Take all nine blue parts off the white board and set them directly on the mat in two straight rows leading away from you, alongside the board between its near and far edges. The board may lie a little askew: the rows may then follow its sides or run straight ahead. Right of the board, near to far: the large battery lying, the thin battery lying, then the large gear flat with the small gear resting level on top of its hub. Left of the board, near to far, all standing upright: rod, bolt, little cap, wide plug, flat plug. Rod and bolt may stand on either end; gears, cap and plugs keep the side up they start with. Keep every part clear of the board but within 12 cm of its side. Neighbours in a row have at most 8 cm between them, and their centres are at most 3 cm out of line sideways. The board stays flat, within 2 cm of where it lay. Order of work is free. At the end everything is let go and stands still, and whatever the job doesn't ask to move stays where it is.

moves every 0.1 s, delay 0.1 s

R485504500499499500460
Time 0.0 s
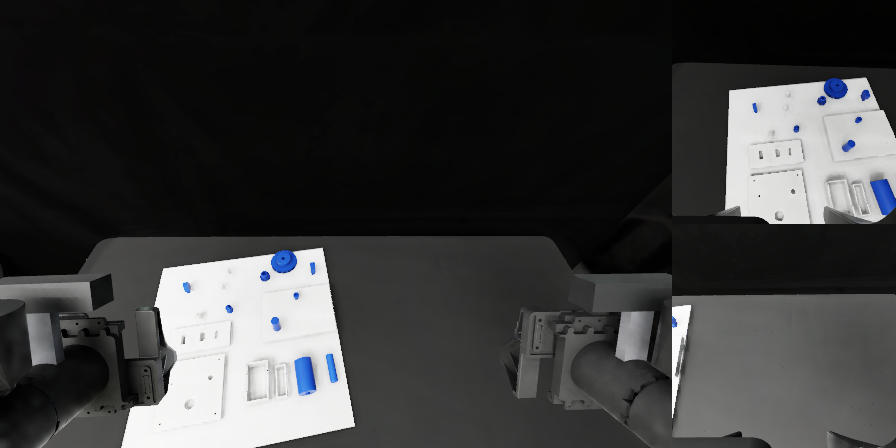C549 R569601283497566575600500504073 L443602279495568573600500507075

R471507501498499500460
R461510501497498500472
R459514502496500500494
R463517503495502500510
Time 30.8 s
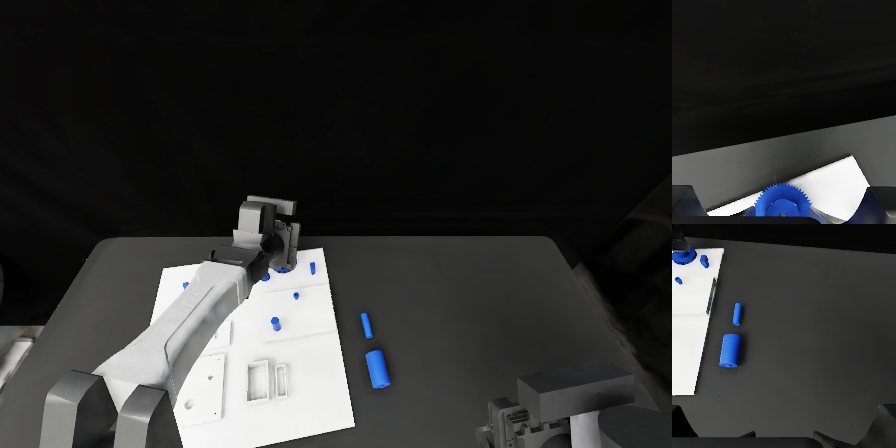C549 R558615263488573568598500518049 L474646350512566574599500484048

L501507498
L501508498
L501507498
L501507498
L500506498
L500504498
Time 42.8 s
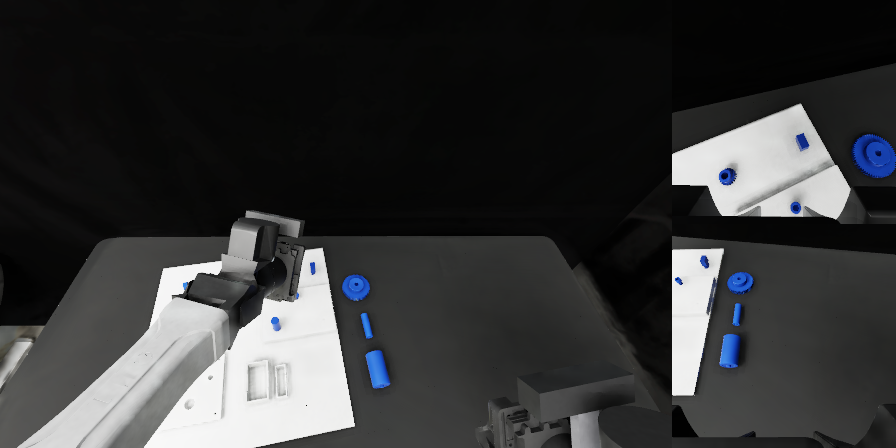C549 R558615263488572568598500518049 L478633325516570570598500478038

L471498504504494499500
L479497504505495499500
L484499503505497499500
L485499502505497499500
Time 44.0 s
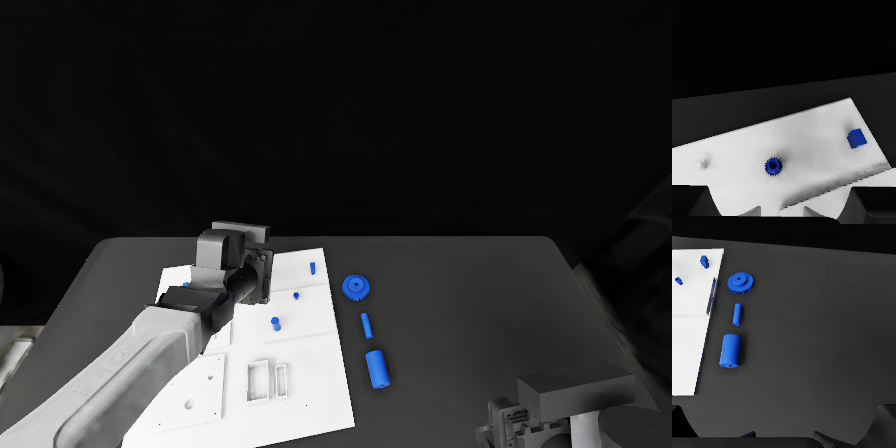C549 R558615263488572568598500518049 L465639326509569572599500488038

L496496500
L497496500
L497496499
L497495499
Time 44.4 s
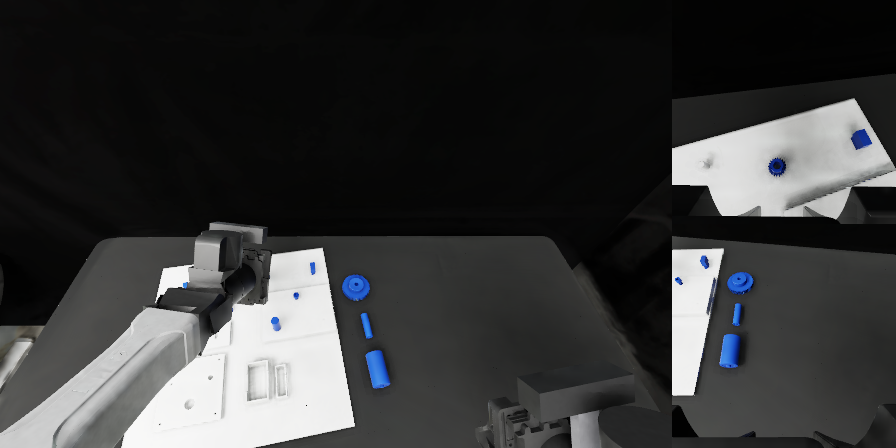C549 R558615263488572568598500518049 L464640326509568572599500489038

L497493500
L498491502
L499492502
L500496501
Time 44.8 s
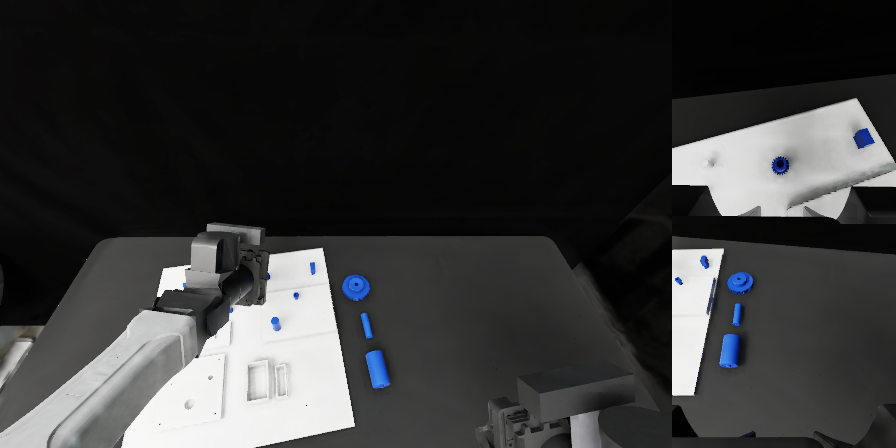C549 R558615263488572568598500518049 L463639326508567573599500489038

hold
L500503499
L500503499
L500503499
L500503499
L500503499
L500503499
L500503499
L500503499
L502509512
L503516525
L504524534499499501500
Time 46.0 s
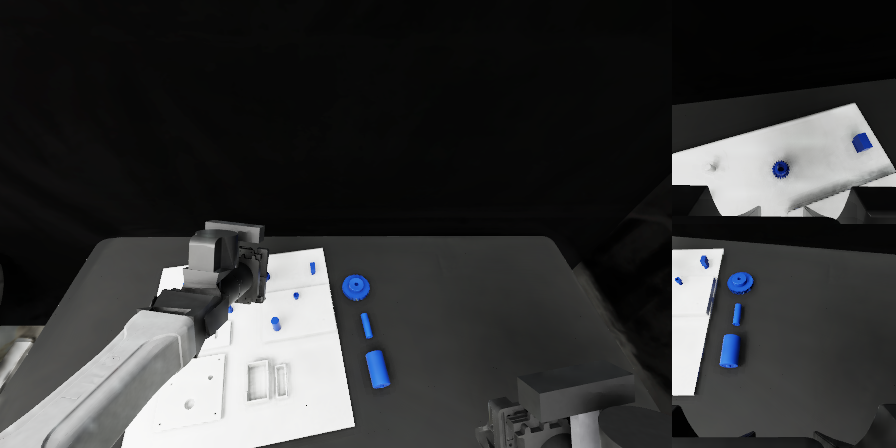C549 R558615263488572568598500518049 L463638329508566575599500489038

L503531533
L502531521
L501526514
L501517510
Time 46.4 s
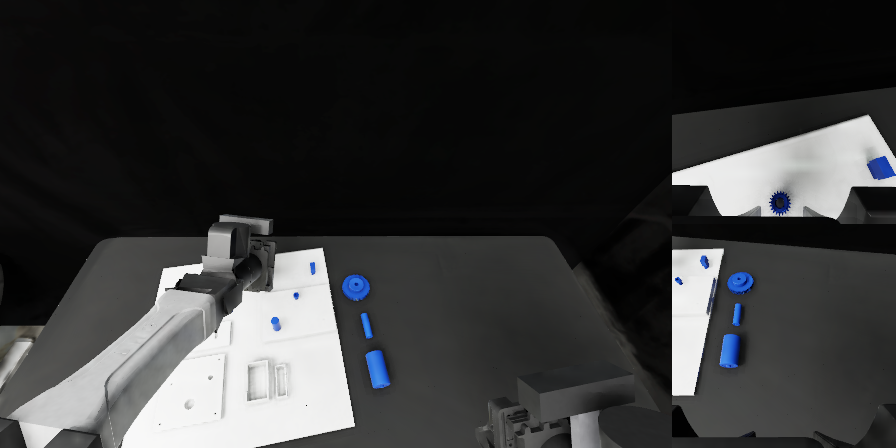C549 R558615263488572568598500518049 L464647336508568573599500489038

L501511510
L501506511
L501504510
L501504509
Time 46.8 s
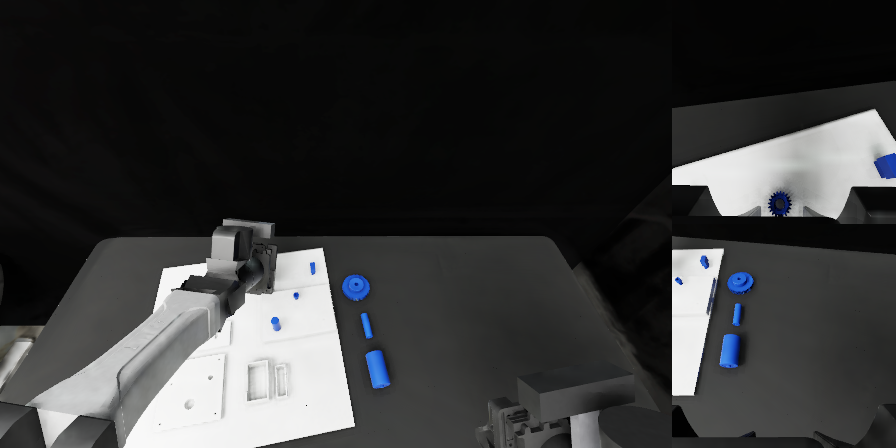C549 R558615263488572568598500518049 L464649336508568572599500489038

L501505508
L501505508
L501505508
L500505506501500500462
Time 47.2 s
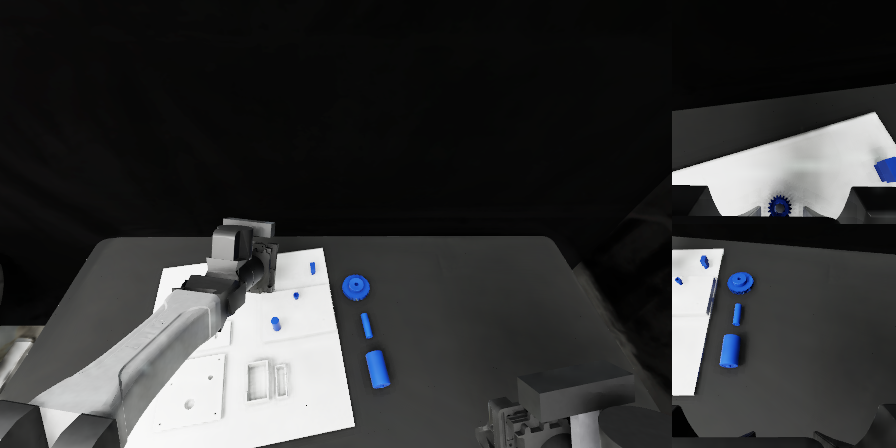C549 R558615263488572568598500518049 L464649338508568573599500489038

L500503503500500500462
L500500502500500500476
L500500501500500500482
L500500499500500500482
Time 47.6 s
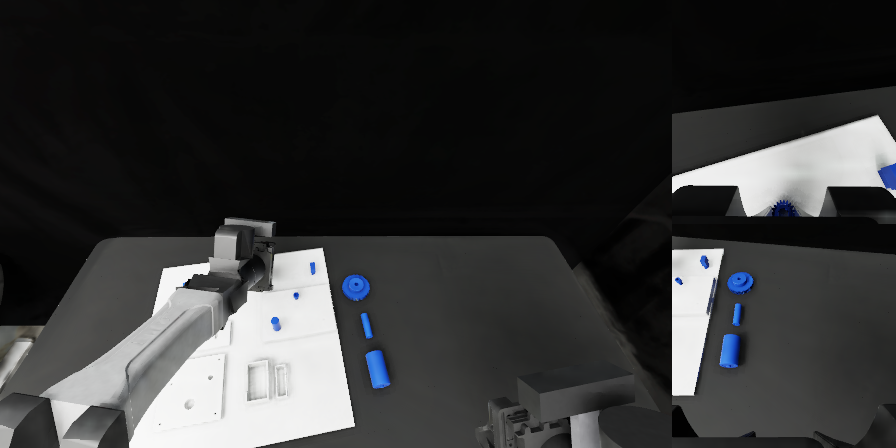C549 R558615263488572568598500518049 L465650339508567574599500489018

L500501499500500500482
L500490499
L500479499
L506460498
L511444496
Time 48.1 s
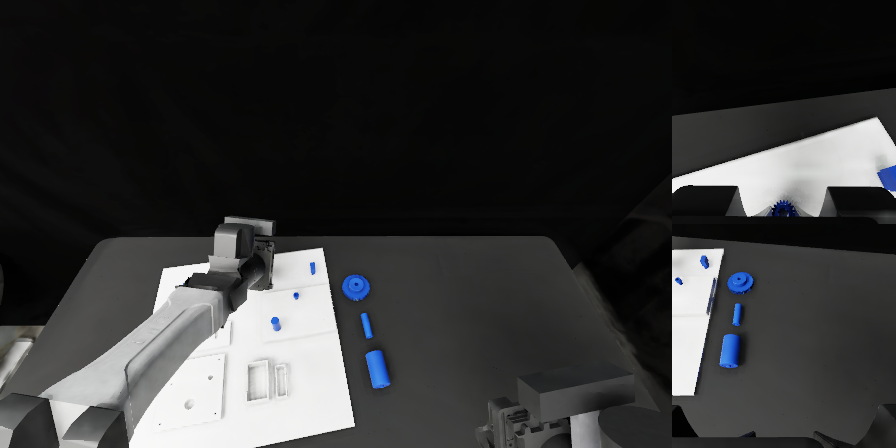C549 R558615263488572568598500518049 L465648339508567573599500489018

L510451495
L507463492
L505477489
L502487489
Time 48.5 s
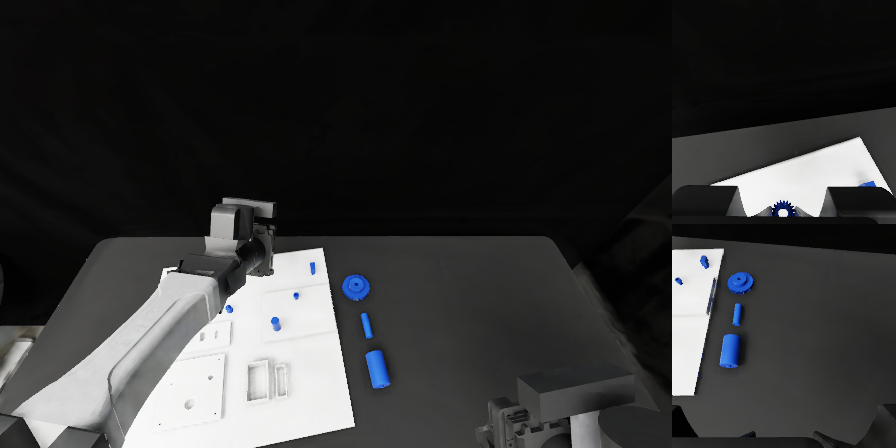C549 R558615263488572568598500518049 L466638341509566575599501488018

L501488490
L502486494
L503486497
L502491499
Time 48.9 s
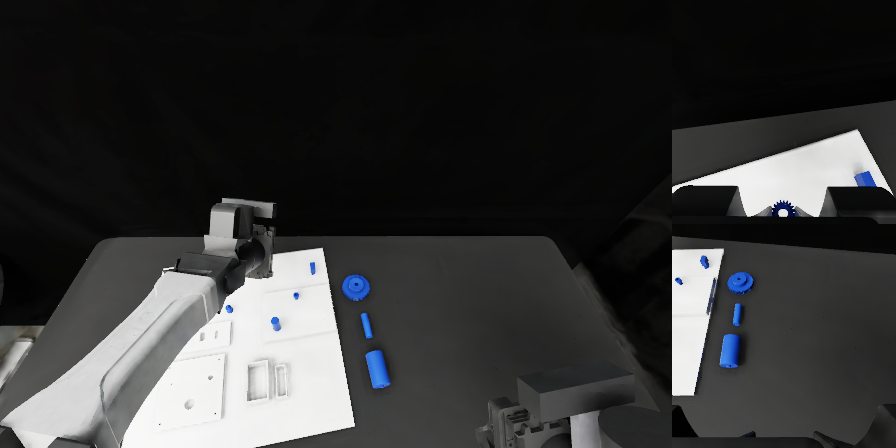C549 R558615263488572568598500518049 L466636339508568573599501489018

hold
L499505500
L499506500
L499506500
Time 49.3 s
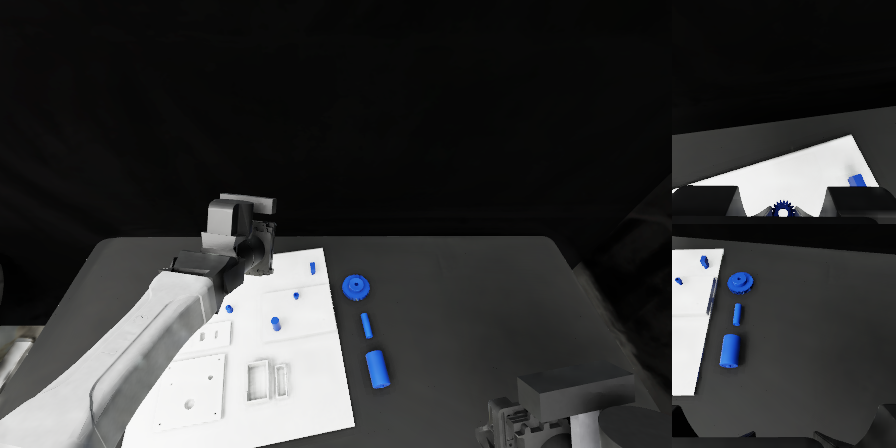C549 R558615263488572568598500518049 L467634339508567574599500489018

L499506500
L499506500
L499506500
L499505500
L499504501
L500503501
L500502502
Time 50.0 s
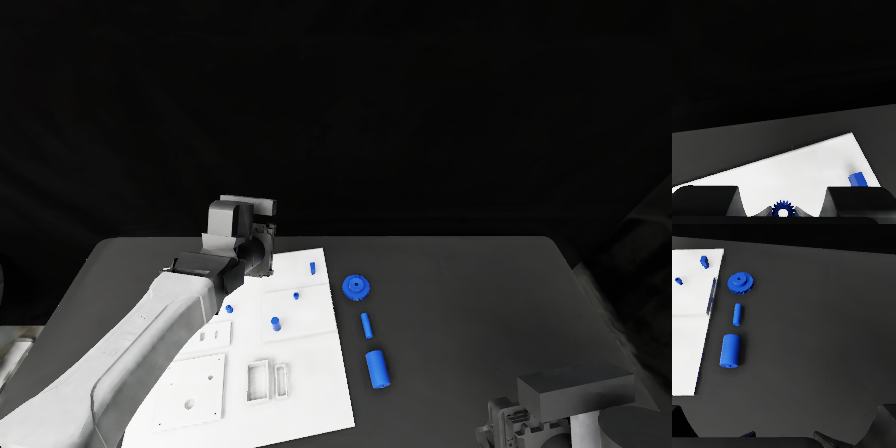C549 R558615263488572568598500518049 L467634338508567574599500489018

L500502501
L500502501
L500502501
L501502501
L500502501
L500502501
L500503501
L500503500
L500502500
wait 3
L515495498500502500490
L529490497500504500490
L534488496500505500490
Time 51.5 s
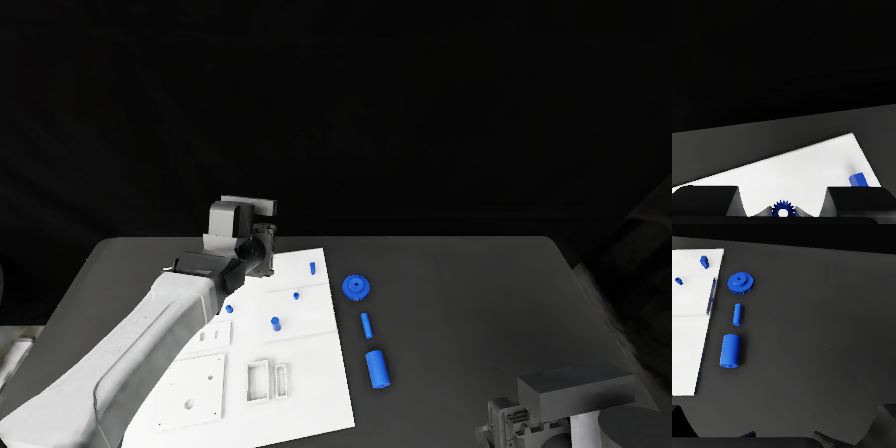C549 R558615263488572568598500518049 L468635338508567574599501488018

L543487495499508500490
L544489493499508500490
L542492493498509500490
L543497491497510500490
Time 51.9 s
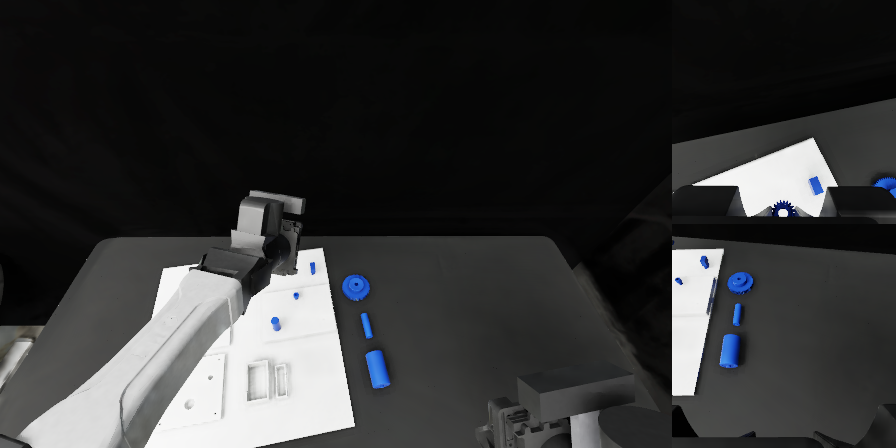C549 R558615263488572568598500518049 L481631338515566574598501480018

L544499490497511500490
L544500490498511500490
L545500489498512501490
L547500490498512501490
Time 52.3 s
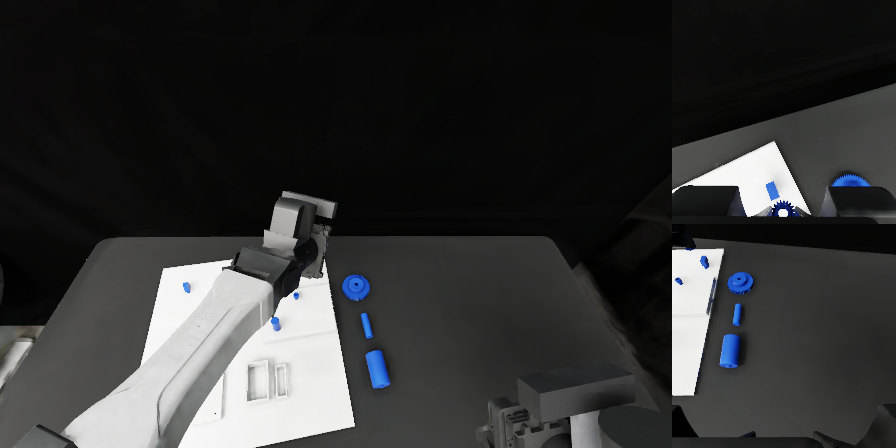C549 R558615263488572568598500518049 L495631337521566572596501471018

L547500491498512500490
L542508491498510500490
L535514491498508500490
L527518491498506501490
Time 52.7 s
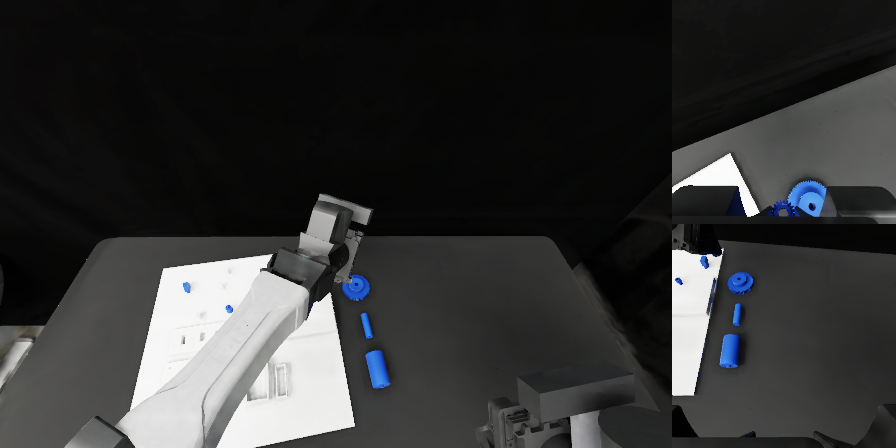C549 R558615263488572568598500518049 L509633335529566569592501461018

L523515495499505500490
L516506499500504499490
L511503501501503499490
L507502503502502498490
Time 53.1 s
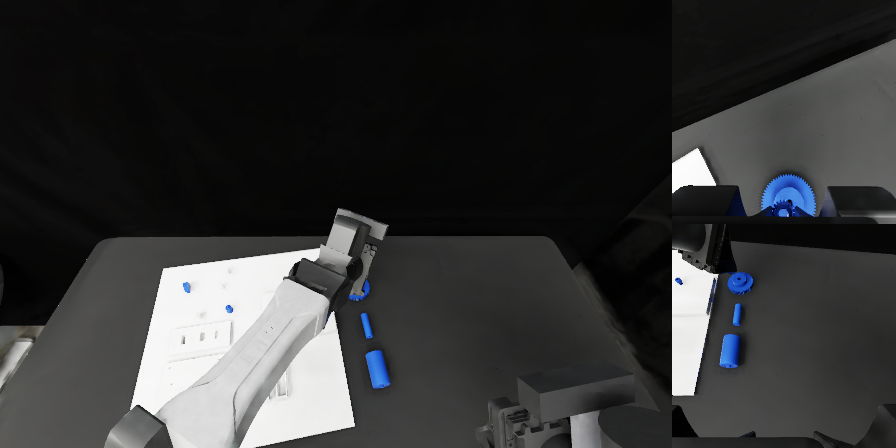C549 R558615263488572568598500518049 L515641332530570565591501458018

L506501503503501498490
L506504502502501498490
L505508500
L505509499
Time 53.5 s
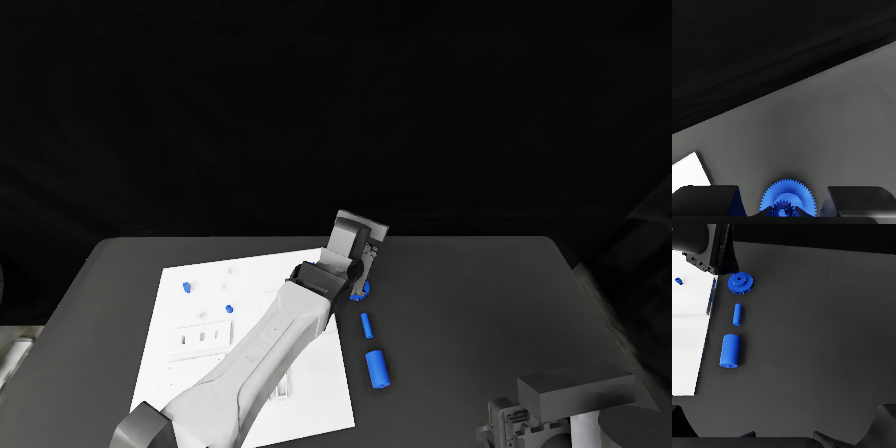C549 R558615263488572568598500518049 L515641333531568567591501458018

L504510499
L504511497
L504509497
L504506497
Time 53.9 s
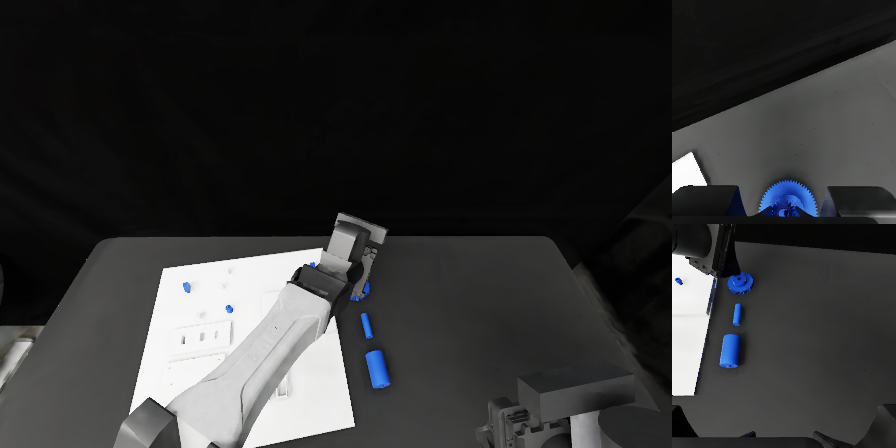C549 R558615263488572568598500518049 L516643334531567567591501458018

L504503498
L504502498
L504502497
L504502497
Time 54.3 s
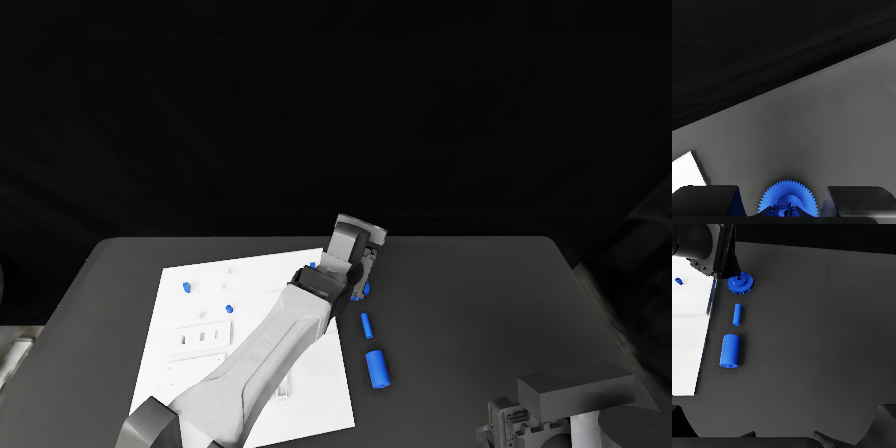C549 R558615263488572568598500518049 L516644334531567567591501458018

L503502497
L503502497
L502502498
hold
hold
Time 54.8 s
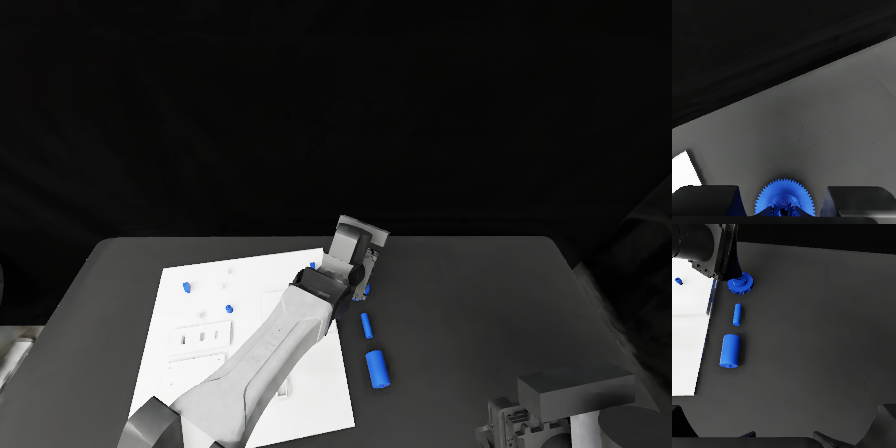C549 R558615263488572568598500518049 L516644333532567567590501457018

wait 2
L501503500
L502506500
L501508500
L501508499
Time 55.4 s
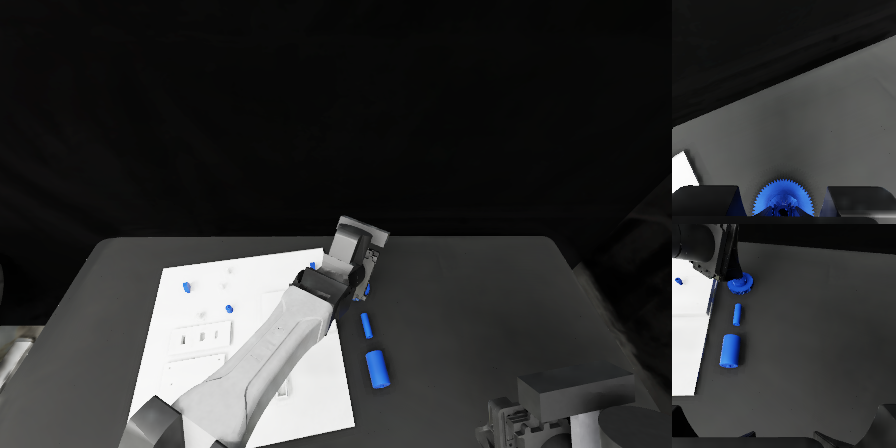C549 R558615263488572568598500518049 L517645333532568566590500456018

L501505500
L501502500
hold
hold
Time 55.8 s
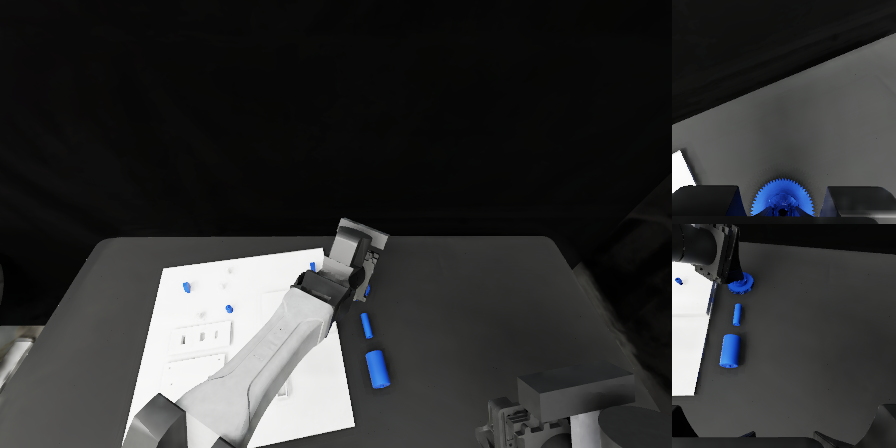C549 R558615263488572568598500518049 L517646333532567567590500456018

L500502499500500500520
L500502499500500500520
L500502499499500500519
hold
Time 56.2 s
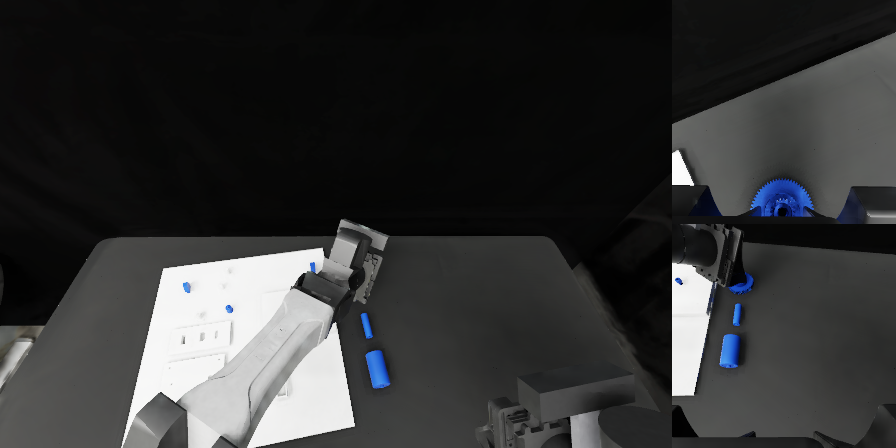C549 R558615263488572568598500518049 L517647333532567567590500456038

L500489499
L499480498
L495469491
L492457484
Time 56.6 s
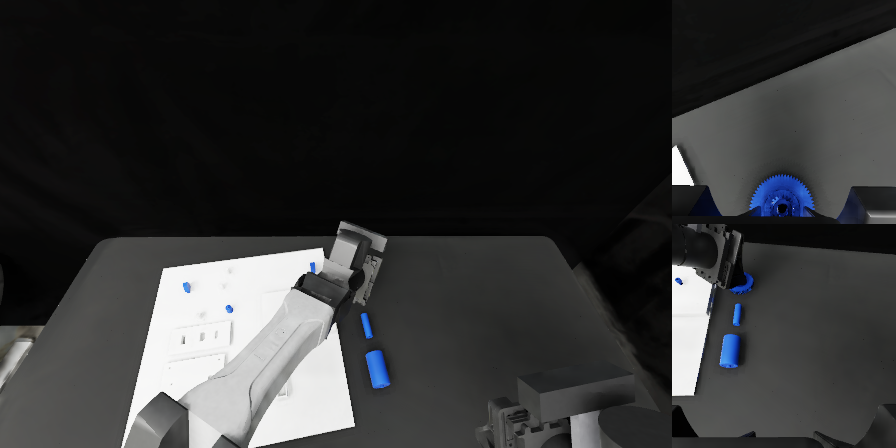C549 R558615263488572568598500518049 L516648332532569565590500456038

L490454481
L490453482504501498500
L493458487505501498500
L495468490504501498500
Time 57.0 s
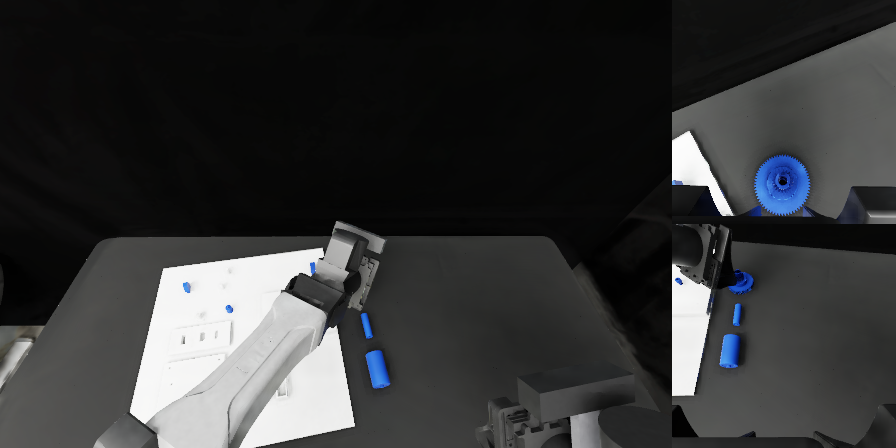C549 R558615263488572568598500518049 L514642327531570564590500456038

L496474492503500498500
L496475493503500498500
L496472494504500498500
L496468494505500497500
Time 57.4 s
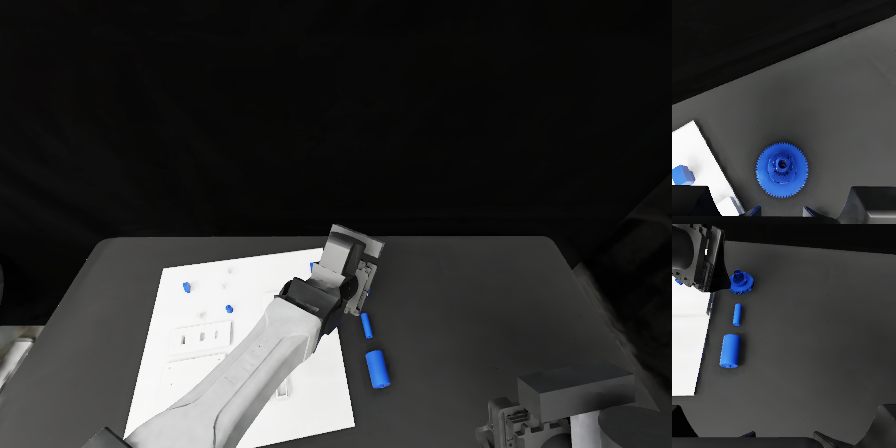C549 R558615263488572568598500518049 L512642323531571563590500456038

L497467496506500497500
L499468499506500497500
L501471502506500497500
L501473503506500497500
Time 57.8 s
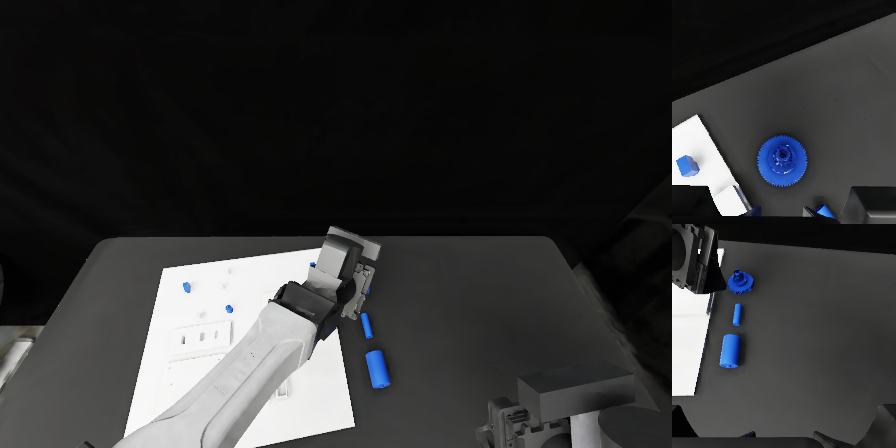C549 R558615263488572568598500518049 L511641321531571563590500456038

L501473503505500497500
L501474503505500497500
L501475503505500498500
L501481502504500498500
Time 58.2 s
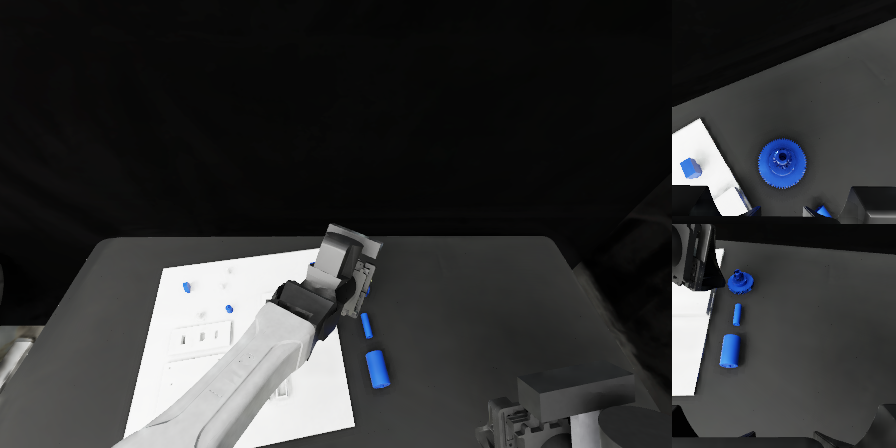C549 R558615263488572568598500518049 L511637321531570564590500456038

L500491502
hold
L499505500
L499506499
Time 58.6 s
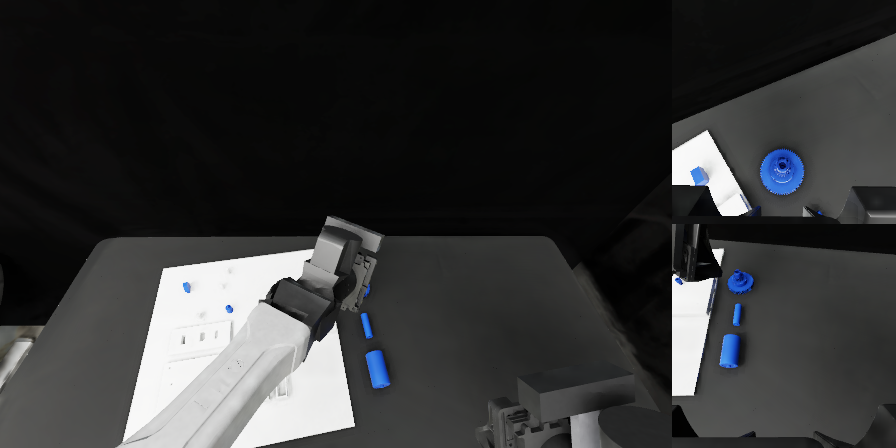C549 R558615263488572568598500518049 L512632322533567567590500456038

L499506499
L499506499
L499506499
L499506499
L499505500
L499505500
L500505500
L484505500499498501490
L469505500499495501490
L463504499498494501500
L455493502501491500500
L455479506504490499500
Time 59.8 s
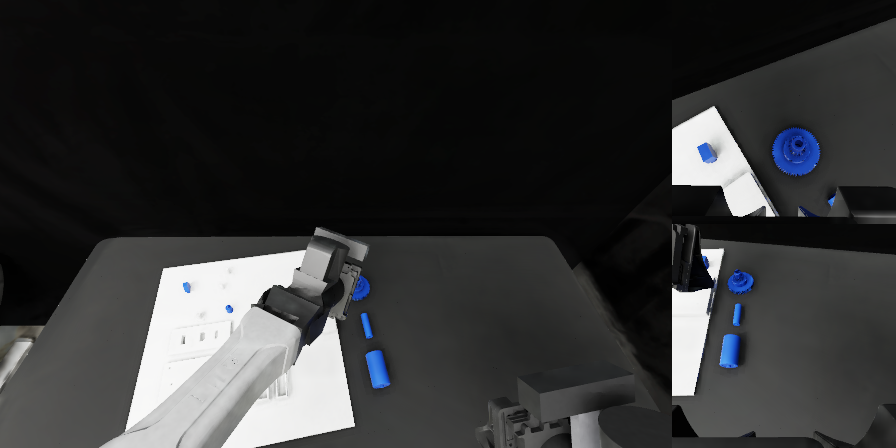C549 R558615263488572568598500518049 L502641320527572564592500461028

L456474505506490498500
L457475507506488498500
L455480506505487499500
L454484505503486499500
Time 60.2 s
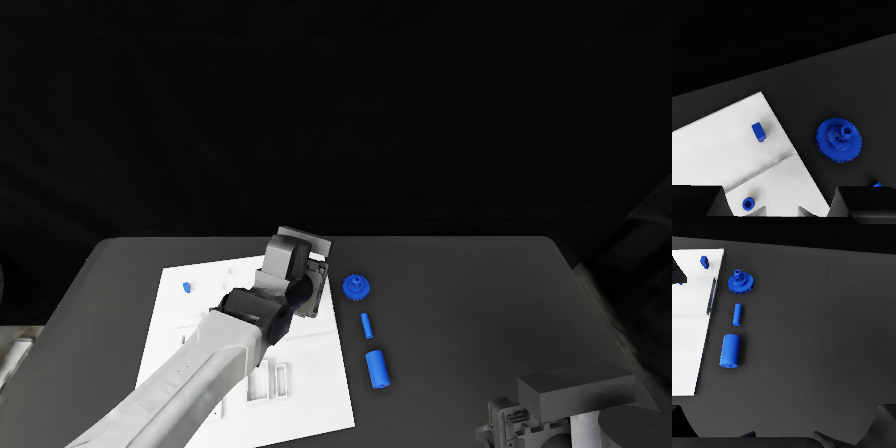C549 R558615263488572568598500518049 L490638320522571567595499469028

L452486504503484500500
L451485504503483500500
L451484504503483500500
L451483504503483500500
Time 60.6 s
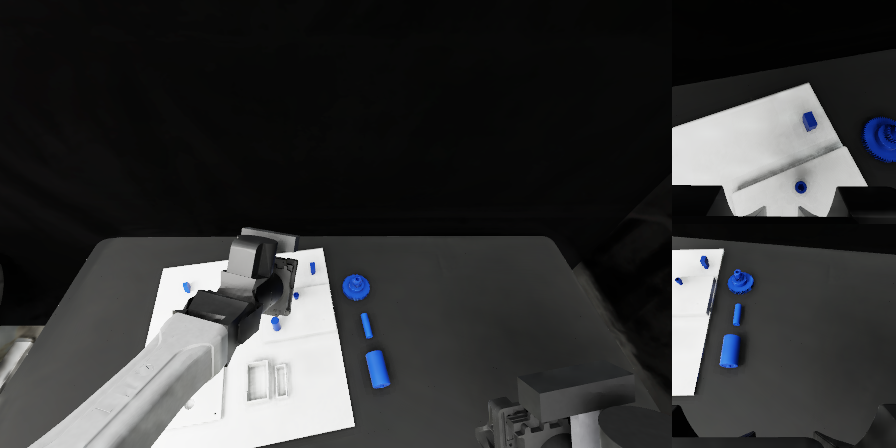C549 R558615263488572568598500518049 L476639320513572568599499483028

L450484503503482501500
L450486501503482501500
L450487500502483501500
L449488500502483501500
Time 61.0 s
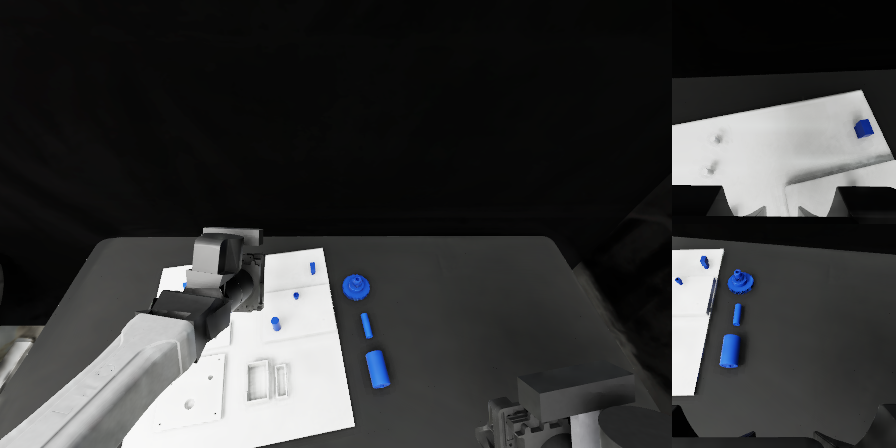C549 R558615263488572568598500518049 L462638321502572569600499499028

L449487500502483501500
L449488499501484501500
L451489498501485501500
L455490497500487501500
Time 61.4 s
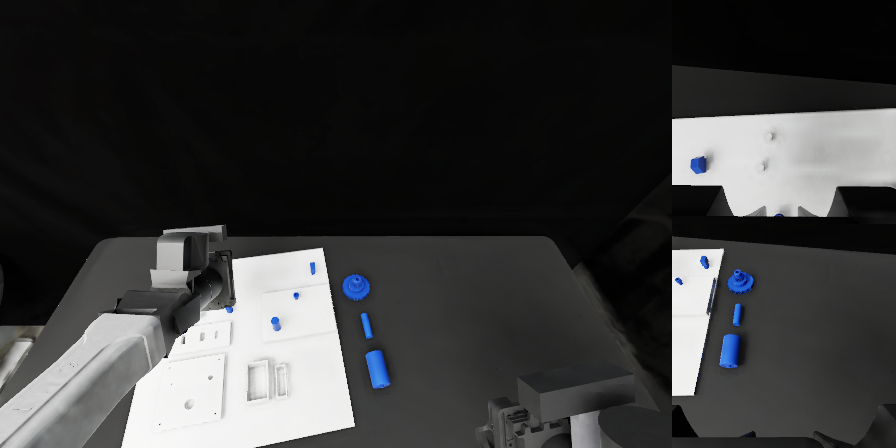C549 R558615263488572568598500518049 L447638322491572568599499514028

L466490497500490501500
L472491498501492501500
L476491500501494501500
L478492501501495501500
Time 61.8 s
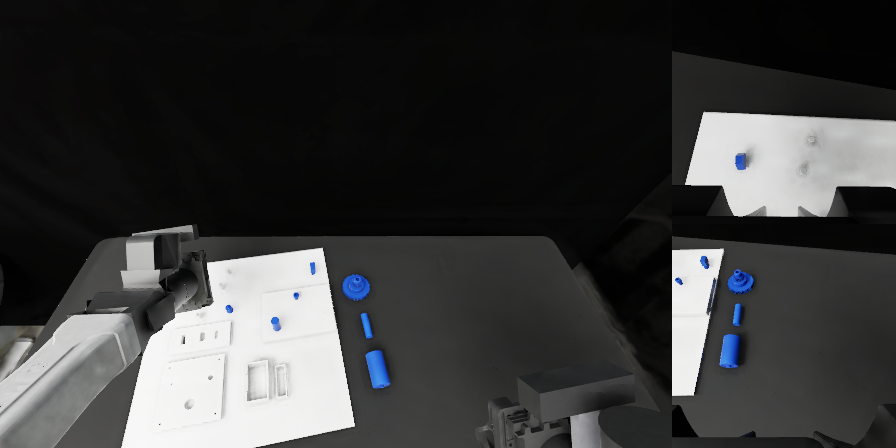C549 R558615263488572568598500518049 L436639321485573567597499524028

L478493501501495501500
L481493501501496501500
L485494502501497501500
L487494502501497501500
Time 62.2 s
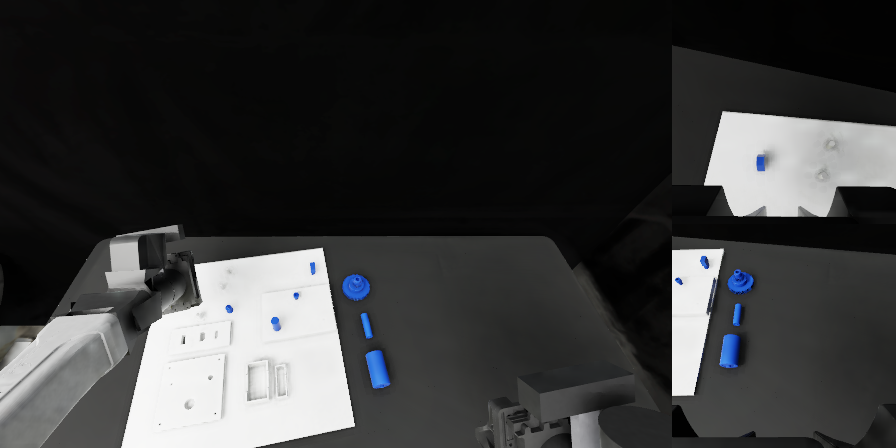C549 R558615263488572568598500518049 L431639320482573566596499528028

L487495503501497501500
L486495503501497501500
L487495503
L490496504
